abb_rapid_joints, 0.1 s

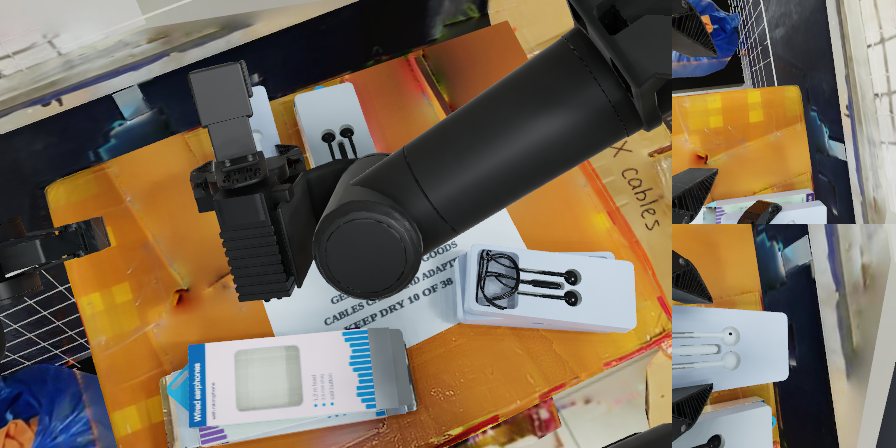R joints 79 -170 -59 -109 -143 -26 -70, 494 59 61, 65 0 -76, -1 -100 -1, 71. L joints -126 78 -114 -132 159 35 73, 400 256 187, 44 0 -90, 0 -100 0, 96. Camera 164 54 698, 34 -10 -94, -28 -96 0
T_ROB_R: MoveAbsJ [78.6,-169.6,-59.2,-108.5,-143.4,-25.7,-69.5], vmax, fine, tool0;
T_ROB_R: g_MoveTo 71.5;
T_ROB_L: MoveAbsJ [-125.7,77.6,-113.6,-131.6,158.8,34.8,73.0], vmax, fine, tool0;
T_ROB_L: g_MoveTo 96.0;

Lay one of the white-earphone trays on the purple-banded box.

T_ROB_R: MoveAbsJ [80.6,-170.9,-57.5,-107.9,-141.7,-27.8,-69.5], vmax, fine, tool0;
T_ROB_R: g_MoveTo 31.2;
T_ROB_L: g_MoveTo 96.6;
